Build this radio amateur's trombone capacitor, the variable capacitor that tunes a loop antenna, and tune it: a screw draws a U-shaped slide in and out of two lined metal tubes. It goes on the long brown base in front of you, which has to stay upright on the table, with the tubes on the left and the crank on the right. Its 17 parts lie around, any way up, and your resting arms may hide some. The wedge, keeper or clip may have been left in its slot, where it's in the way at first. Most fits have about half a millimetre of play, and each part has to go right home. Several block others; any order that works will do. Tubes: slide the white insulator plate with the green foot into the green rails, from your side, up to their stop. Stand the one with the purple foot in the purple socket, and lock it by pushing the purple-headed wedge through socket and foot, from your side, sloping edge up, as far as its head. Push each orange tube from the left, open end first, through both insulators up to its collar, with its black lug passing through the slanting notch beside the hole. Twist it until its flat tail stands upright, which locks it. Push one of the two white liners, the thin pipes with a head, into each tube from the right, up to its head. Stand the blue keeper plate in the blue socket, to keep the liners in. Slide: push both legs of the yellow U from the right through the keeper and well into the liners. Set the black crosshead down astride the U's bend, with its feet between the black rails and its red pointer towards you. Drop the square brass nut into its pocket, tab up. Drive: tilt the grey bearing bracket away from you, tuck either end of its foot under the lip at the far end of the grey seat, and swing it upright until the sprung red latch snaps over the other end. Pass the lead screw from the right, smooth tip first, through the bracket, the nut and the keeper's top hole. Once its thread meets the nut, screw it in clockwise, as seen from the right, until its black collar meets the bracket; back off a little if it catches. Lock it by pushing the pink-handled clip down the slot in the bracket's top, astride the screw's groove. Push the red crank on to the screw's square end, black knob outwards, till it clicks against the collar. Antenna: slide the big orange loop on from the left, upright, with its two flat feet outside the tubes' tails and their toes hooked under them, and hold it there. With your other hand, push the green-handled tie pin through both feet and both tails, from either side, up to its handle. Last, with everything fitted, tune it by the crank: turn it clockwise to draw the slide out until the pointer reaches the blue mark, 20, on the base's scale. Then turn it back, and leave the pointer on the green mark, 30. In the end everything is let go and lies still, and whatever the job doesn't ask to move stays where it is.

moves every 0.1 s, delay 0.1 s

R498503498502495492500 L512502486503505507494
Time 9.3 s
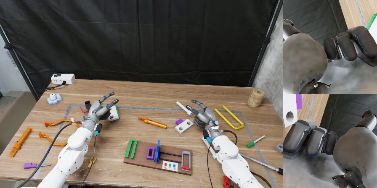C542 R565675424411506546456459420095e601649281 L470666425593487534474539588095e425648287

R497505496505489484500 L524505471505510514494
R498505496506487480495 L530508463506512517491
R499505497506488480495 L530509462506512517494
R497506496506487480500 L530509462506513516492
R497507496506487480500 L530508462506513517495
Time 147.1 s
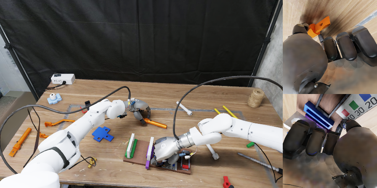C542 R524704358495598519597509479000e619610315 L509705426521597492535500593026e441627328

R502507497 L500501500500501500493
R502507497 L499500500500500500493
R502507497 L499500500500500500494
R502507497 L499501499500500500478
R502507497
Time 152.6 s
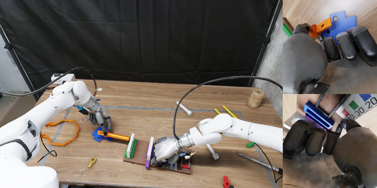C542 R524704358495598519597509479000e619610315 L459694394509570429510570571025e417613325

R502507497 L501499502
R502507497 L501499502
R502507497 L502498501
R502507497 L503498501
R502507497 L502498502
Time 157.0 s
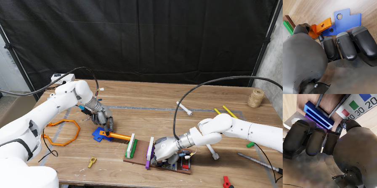C542 R524704358495598519597509479000e619610315 L462694393510569428510571570025e417612325

R502507497 L500500500
R502507497 L500500500
R502507497
R502507497
R502507497
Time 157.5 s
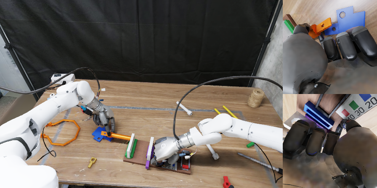C542 R524704358495598519597509479000e619610315 L464694393510569428510571570025e417612325

R502507497
R502507497 L501502499500499499490
R502507497 L504503498501499498490
R502507497 L504502498
R502507497 L505501498
R502507497 L506501498
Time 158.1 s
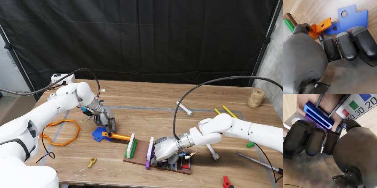C542 R524704358495598519597509479000e619610315 L465694393511570429511570570025e416612324

R502507497 L508501498
R502507497 L508501498
R502507497 L506501499
R502507497 L506501499
R502507497 L508500499
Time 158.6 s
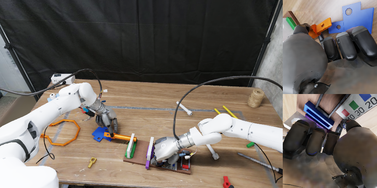C542 R524704358495598519597509479000e619610315 L468694392512570429511570570025e416613324

R502507497 L510500498
R502507497 L510501498
R502507497 L507501499
R502507497 L507501499e500496502
R502507497 L507501499e499496502
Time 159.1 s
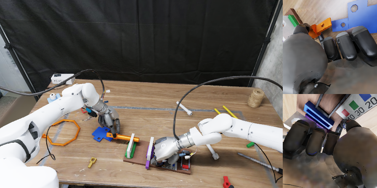C542 R524704358495598519597509479000e619610315 L471694392512569429511570570025e417613324

R502507497 L507500499
R502507497 L507500499
R502507497 L506500499
R502507497 L506500499
R502507497 L508500499
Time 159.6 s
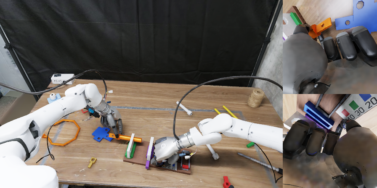C542 R524704358495598519597509479000e619610315 L474694391512569429511570570025e417612325

R502507497 L509500499
R502507497 L509500498
R502507497 L507501499
R502507497 L507501499
R502507497 L508500499
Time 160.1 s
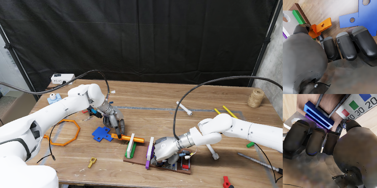C542 R524704358495598519597509479000e619610315 L477694390512569429511570570025e417612325

R502507497 L509500498
R502507497 L510501498
R502507497 L507501499
R502507497 L507500499
R502507497 L508500499
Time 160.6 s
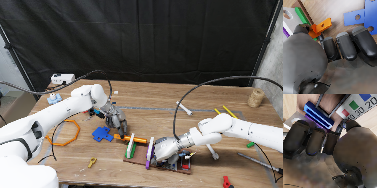C542 R524704358495598519597509479000e619610315 L480694390512569429511570570025e418613325

R502507497 L509501498
R502507497 L510501498
R502507497 L507501499
R502507497 L507501499
R502507497 L508501498
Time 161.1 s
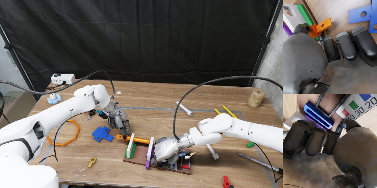C542 R524704358495598519597509479000e619610315 L483694389512569429511570570025e419613326

R502507497 L507501499
R502507497 L506501499
R502507497 L506501499
R502507497 L505501499
R502507497 L500500500
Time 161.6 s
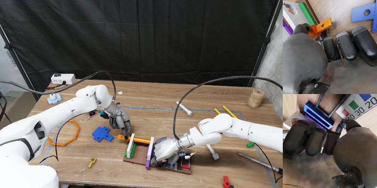C542 R524704358495598519597509479000e619610315 L485694389512569429511570570025e419613326

R502507497 L500500500
R502507497
R502507497
R502507497
R502507497 L503500500
R502507497 L505500499
R502507497 L507500499
R502507497 L509500499500501501490
